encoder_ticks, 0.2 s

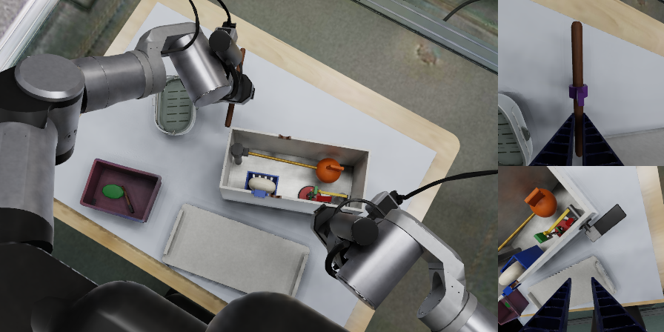R joints -49 -40 65 -113 -47 77 9, 276 -43 158, 14 18 -97, -34 -92 -22, 29. L joints -53 47 -72 -63 70 44 36, 443 255 65, 25 -7 -97, 33 -93 15, 12. Camera 149 44 1125, 17 10 -98, 50 -86 0
1490,1598,2790,762,1514,2920,2154,29,1445,2583,1232,1337,2846,2545,2463,12

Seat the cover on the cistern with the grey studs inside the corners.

1515,1624,2847,737,1594,2950,2110,30,1445,2545,1230,1392,2849,2537,2477,5
